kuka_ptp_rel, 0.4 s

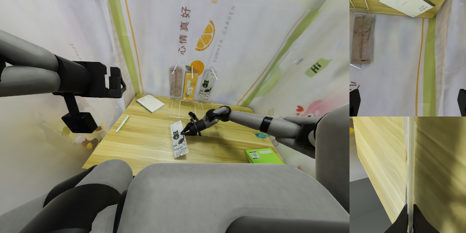R joints -39 50 -59 -101 116 52 -2, 382 -12 45, -13 84 -53, 8 -53 -85, 4. L joints 45 78 126 -136 20 -66 -82, 320 242 362, 79 -2 -61, 2 100 -1, 89. Torso joints 520. Base. Camera 63 58 511, 70 -4 -72, -1 -100 5

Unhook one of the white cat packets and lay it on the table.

R: PTP_REL {A1 0.02, A2 0.24, A3 0.06, A4 0.09, A5 -0.34, A6 0.65, A7 -1.01}
R: GRIP(42.6)
